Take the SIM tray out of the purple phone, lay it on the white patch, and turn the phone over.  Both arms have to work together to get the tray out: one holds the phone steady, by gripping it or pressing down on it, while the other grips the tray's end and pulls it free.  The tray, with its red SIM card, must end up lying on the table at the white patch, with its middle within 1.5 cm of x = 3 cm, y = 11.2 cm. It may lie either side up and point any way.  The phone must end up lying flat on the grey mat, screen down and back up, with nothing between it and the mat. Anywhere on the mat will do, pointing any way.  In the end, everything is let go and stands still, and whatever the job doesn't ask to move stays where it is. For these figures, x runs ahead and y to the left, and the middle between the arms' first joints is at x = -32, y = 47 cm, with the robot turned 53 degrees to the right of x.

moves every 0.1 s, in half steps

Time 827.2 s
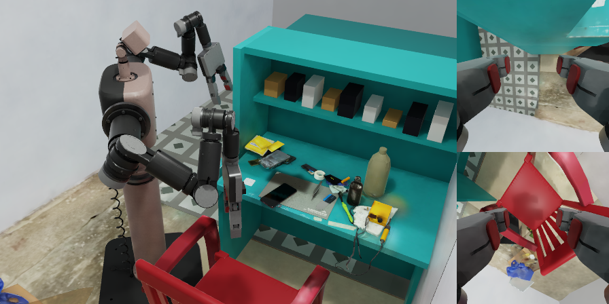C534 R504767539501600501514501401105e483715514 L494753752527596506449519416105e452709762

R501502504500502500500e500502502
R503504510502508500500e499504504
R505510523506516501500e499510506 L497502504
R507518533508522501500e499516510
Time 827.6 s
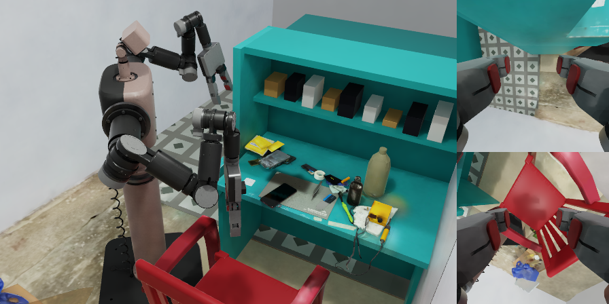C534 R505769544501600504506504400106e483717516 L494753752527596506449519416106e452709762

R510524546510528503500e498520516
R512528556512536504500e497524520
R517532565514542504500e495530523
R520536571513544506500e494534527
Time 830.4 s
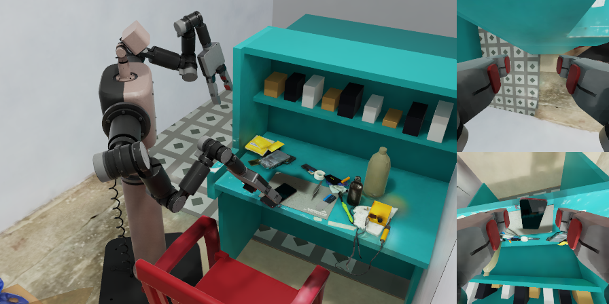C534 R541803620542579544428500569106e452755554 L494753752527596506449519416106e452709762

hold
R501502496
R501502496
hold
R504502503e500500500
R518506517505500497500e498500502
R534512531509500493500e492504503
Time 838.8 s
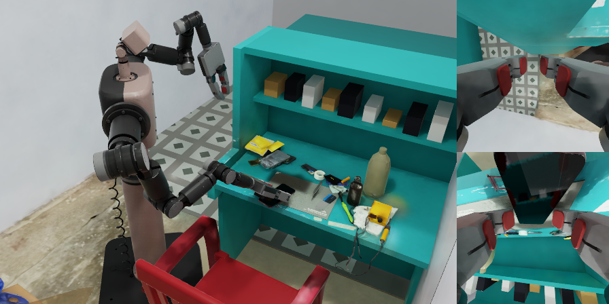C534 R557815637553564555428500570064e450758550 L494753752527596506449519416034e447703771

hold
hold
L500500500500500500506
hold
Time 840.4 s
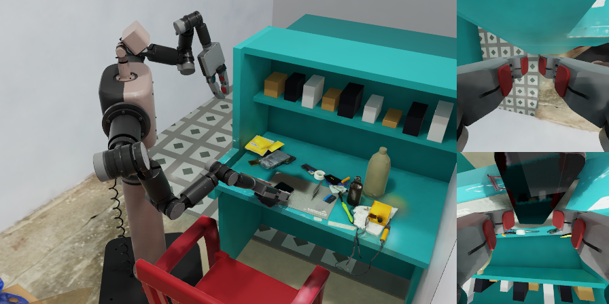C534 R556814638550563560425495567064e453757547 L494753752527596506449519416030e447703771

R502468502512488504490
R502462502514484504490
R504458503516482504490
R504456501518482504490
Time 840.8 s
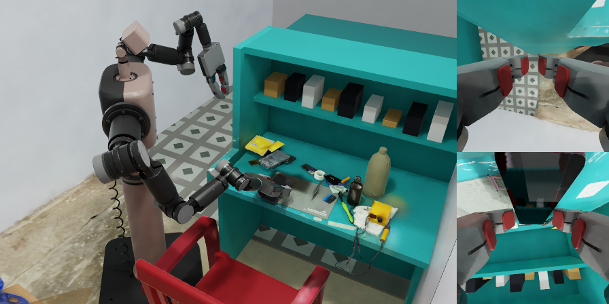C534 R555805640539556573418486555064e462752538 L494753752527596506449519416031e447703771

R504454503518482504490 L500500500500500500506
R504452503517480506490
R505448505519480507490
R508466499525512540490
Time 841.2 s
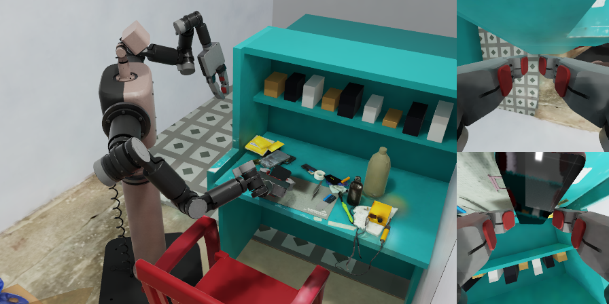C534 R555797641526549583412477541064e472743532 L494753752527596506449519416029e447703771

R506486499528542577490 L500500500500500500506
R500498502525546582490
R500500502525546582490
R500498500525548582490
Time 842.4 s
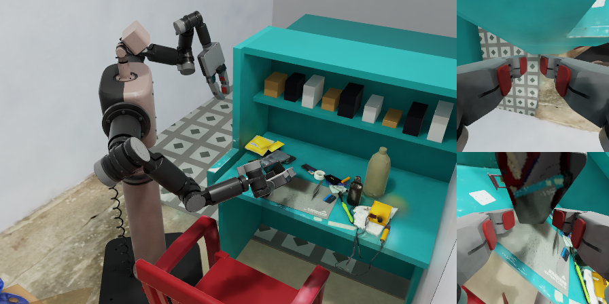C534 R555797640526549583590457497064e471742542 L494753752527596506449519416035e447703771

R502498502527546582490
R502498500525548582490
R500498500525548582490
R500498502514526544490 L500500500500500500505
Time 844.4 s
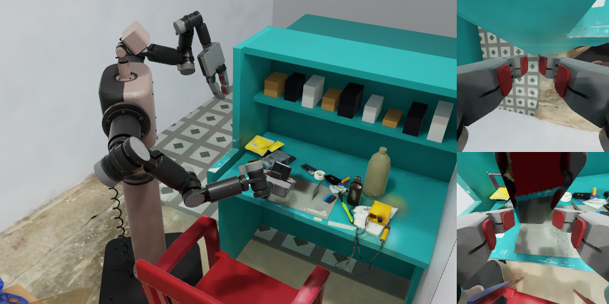C534 R555796640525549584591518462064e470742546 L494753752527596506449519416030e447704771

hold
L495516477495502503506e503512494
L476558414480506513500e507544479
L442600336460508527500e510584459
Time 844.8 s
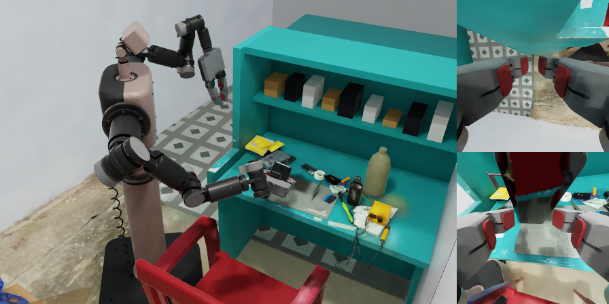C534 R555796640525549584591518462064e470742546 L490761739520598495447507416031e447710768

L402616276444508541500e502616442
L365598249437506550500e488630430
L343558252436500556500e470628423
L344516282440498554500e458614425
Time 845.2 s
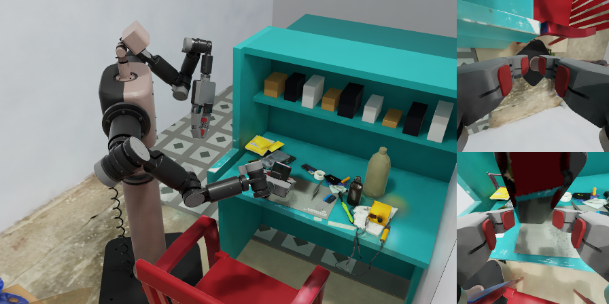C534 R555796640525549584591518462064e470742546 L461778689485586452454451426032e445734754

L374488335451498546507e456588439
L423482402470498528500e469552461
L471490464488498511500e486520484
L495498493
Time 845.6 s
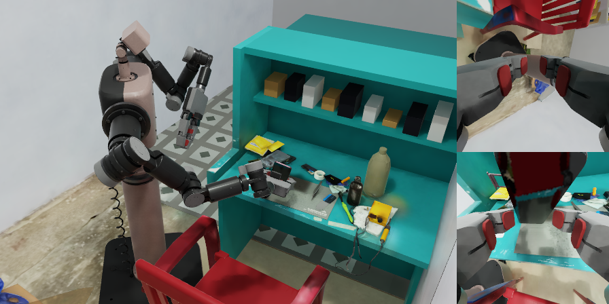C534 R555796640525549584591518462064e470742546 L448775671472572437465431437034e439745747

hold
hold
hold
L500500500500500500507
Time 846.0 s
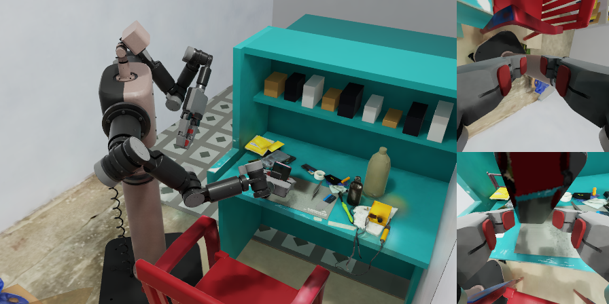C534 R555796640525549584591518462064e470742546 L448775671472572437465431437036e439745747

hold
hold
hold
L498500500500500500505
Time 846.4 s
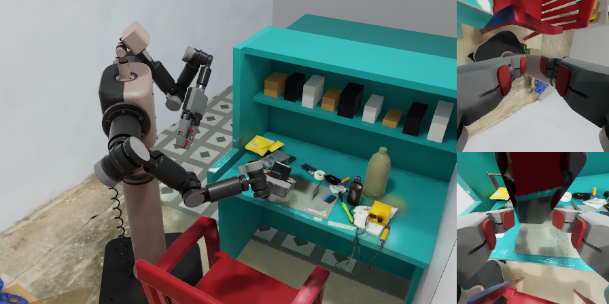C534 R555796640525549584591518462064e470742546 L448775671472572437465431437035e439745747

hold
L505500495500498502500e502500498
L517498478497492504505e499502494
L534498458494484503500e495510489
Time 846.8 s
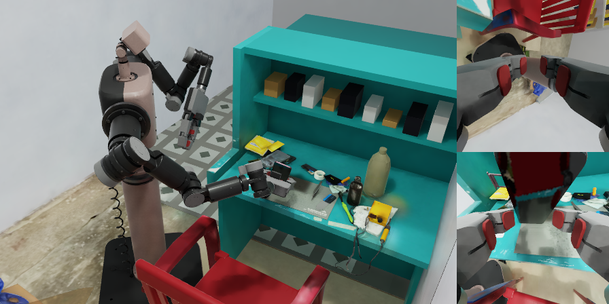C534 R555796640525549584591518462064e470742546 L451775667474571434469429437034e439746746

L555500441489476505500e490516484
L572502431487468506500e487520480
L589506426487462506506e483522475
L607510426487460504500e482524471
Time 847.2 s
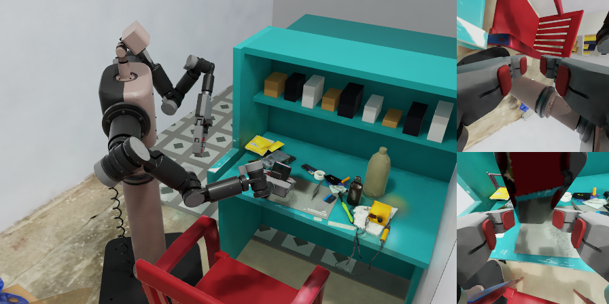C534 R555796640525549584591518462064e470742546 L469775653490563423487422438032e435750741

L623512432488456502500e480524467
L633516444486454500500e474526466
L638518455486454496500e472526466
L640520469489454494500e471524464
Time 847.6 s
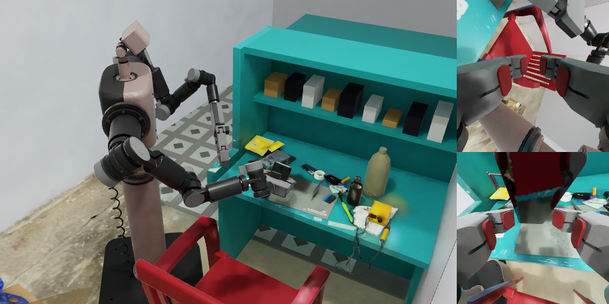C534 R555796640525549584591518462064e470742546 L500778642520555419507416446031e430755734

L636516483491458491500e473522462
L626510493494460487505e471520462
L615502502494462485500e468518465
L600496508494468483500e470516468
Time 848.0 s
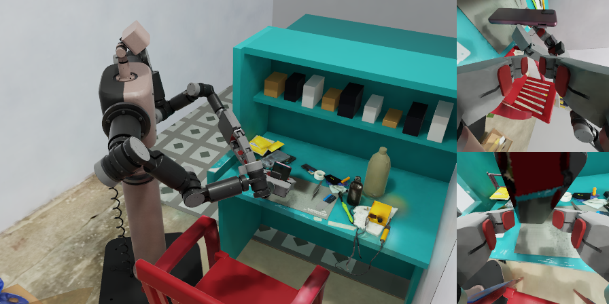C534 R555796640525549584591518462064e470742546 L527779641549547426513413453030e424759727

L585490510497472481500e472512468
L571482510497476481507e474510472
L553478507498482484500e479508477
L539480507498486486500e483506479
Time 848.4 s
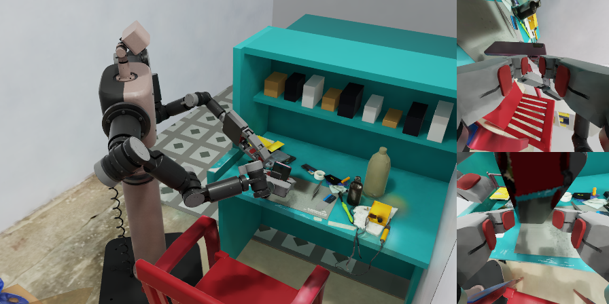C534 R555796640525549584591518462064e470742546 L542775644566538435508410457031e419762721

L528482504497490490500e486504486
L514490502499494494500e493502493
L504496501e496500497
hold
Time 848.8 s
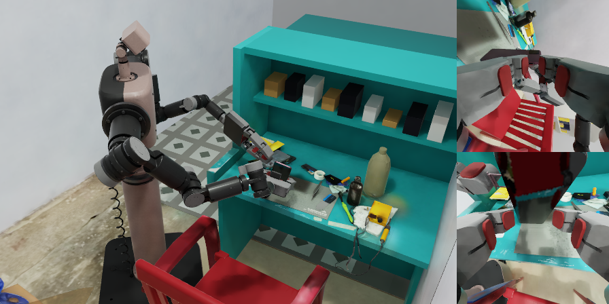C534 R555796640525549584591518462064e470742546 L544774644570534437506410457029e417762720

hold
hold
hold
hold
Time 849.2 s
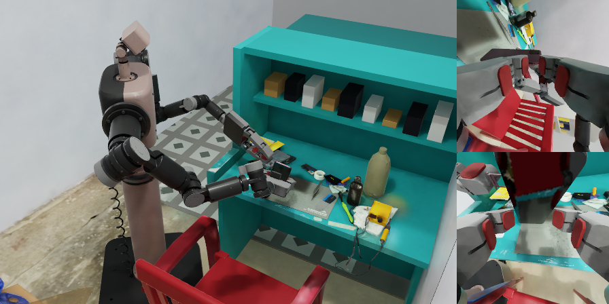C534 R555796640525549584591518462064e470742546 L544774644570534437506410457032e417762720

L500500500500500500506
hold
hold
hold
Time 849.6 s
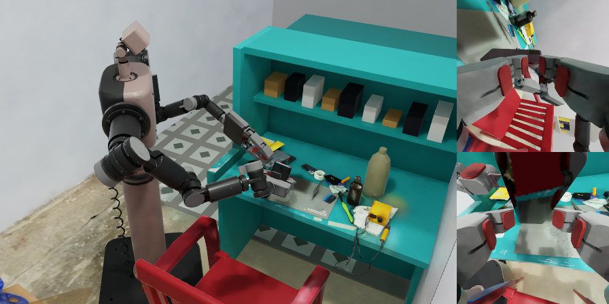C534 R555796640525549584591518462064e470742546 L544774644570534437506410457032e417762720

L500500500500500500506
hold
hold
L500500500500500500505
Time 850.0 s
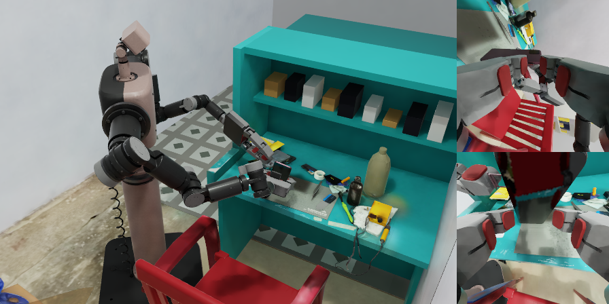C534 R555796640525549584591518462064e470742546 L544774644570534437506410457035e417762720

hold
hold
L500504498
L503508496502500498506
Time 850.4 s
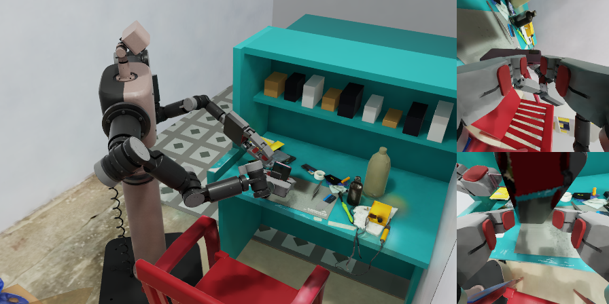C534 R555796640525549584591518462064e470742546 L545774644570534437506410457035e417762720

L503512496504498499500
L503510496
L501508496e498502512
L500506498500500498505e500504518
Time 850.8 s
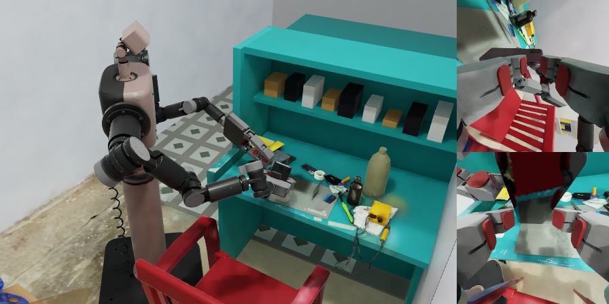C534 R555796640525549584591518462064e470742546 L545776643571534438506410457035e417762719

L502504500
L506502499
L506502497502500500505
L504502499
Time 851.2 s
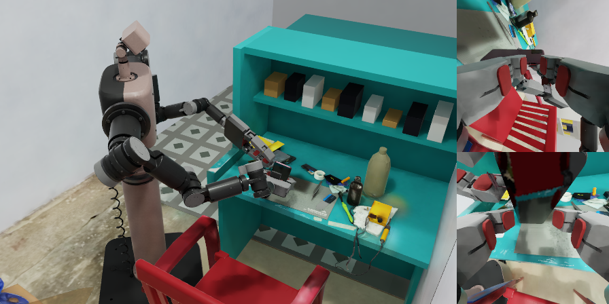C534 R555796640525549584591518462064e470742546 L546777643571535439505411455035e417762720

L504500499
L504502499e506500513
L504502499500500500506e508500515
L504502499
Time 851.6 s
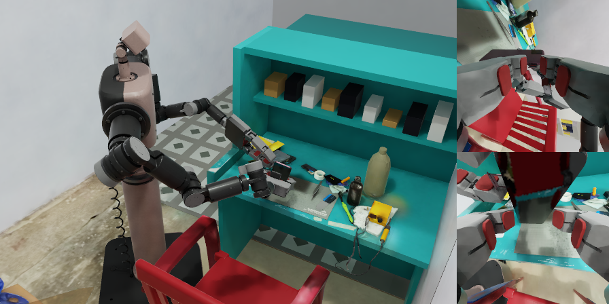C534 R555796640525549584591518462064e470742546 L547777642571535439505411455032e419762722

L504500499
L504500499
L504502499
L504502499
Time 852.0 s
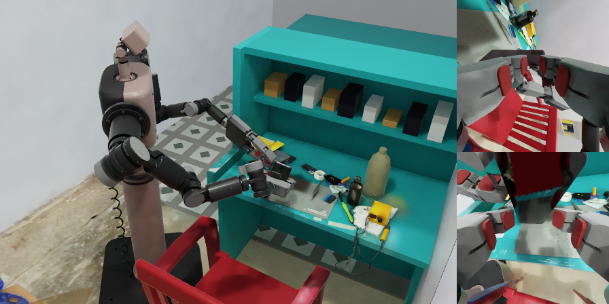C534 R555796640525549584591518462064e470742546 L547777642571535439505411455030e419762722

L504500499
L504500499500500500507
hold
Le503500510
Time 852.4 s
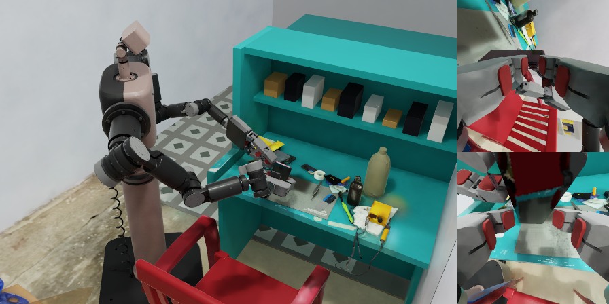C534 R555796640525549584591518462064e470742546 L548777642571535439505411455031e420761722

Le503500510
hold
hold
hold
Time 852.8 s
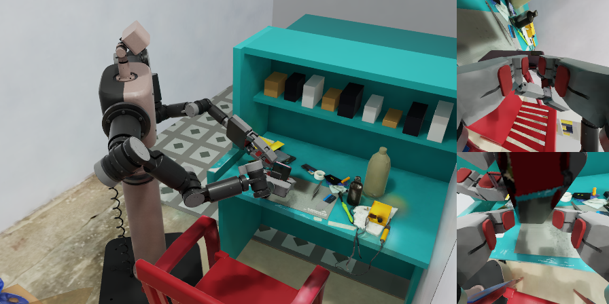C534 R555796640525549584591518462064e470742546 L548777642571535439506410456032e420761722

L500500500500500500505
hold
hold
hold
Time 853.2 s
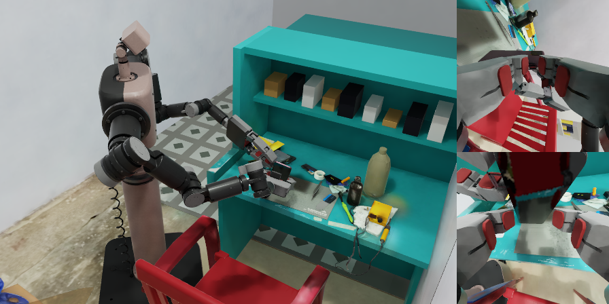C534 R555796640525549584591518462064e470742546 L548777642571535439505411455032e420761723

L500500500500500500507
hold
hold
hold
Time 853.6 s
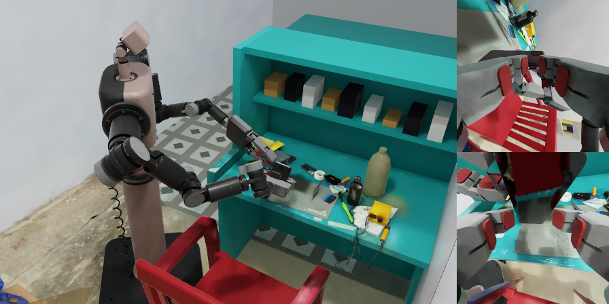C534 R555796640525549584591518462064e470742546 L548777642571535439505411455033e420761723

L500500500498500500505
hold
hold
hold
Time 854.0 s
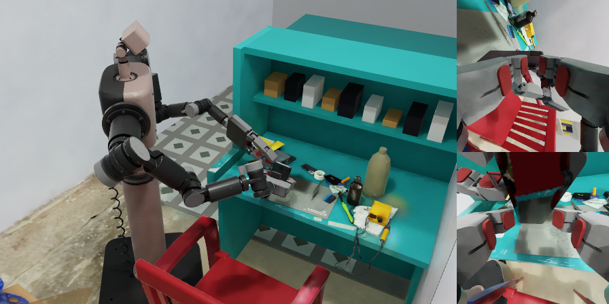C534 R555796640525549584591518462064e470742546 L548777642571534438505410456033e420761723

hold
hold
hold
hold
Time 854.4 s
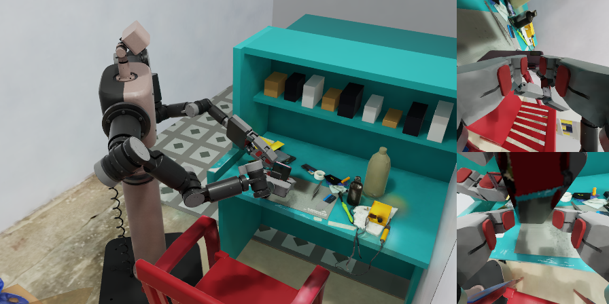C534 R555796640525549584591518462064e470742546 L548777642571534438505410456034e420761723

hold
hold
hold
L500500500500500500505
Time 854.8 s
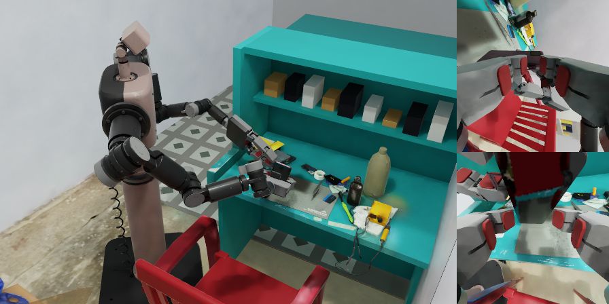C534 R555796640525549584591518462064e470742546 L548777642571534438505410456034e420761723

hold
L500502500
L500504500
L500502502502500500486
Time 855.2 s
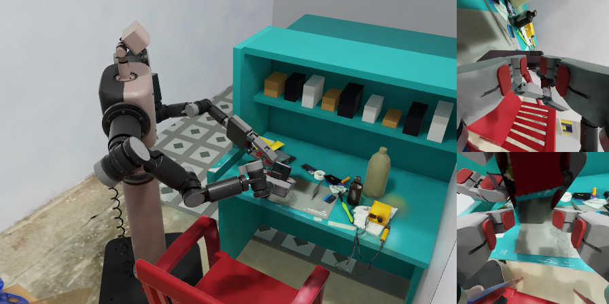C534 R555796640525549584591518462064e470742546 L548777642571534438505410456028e420761723

L500502500502500500482
L500500500
L500500500500500500508
hold
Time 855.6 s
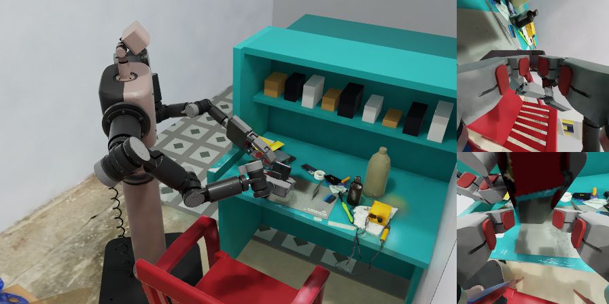C534 R555796640525549584591518462064e470742546 L548778642571535439505411455015e420761723

hold
hold
hold
hold
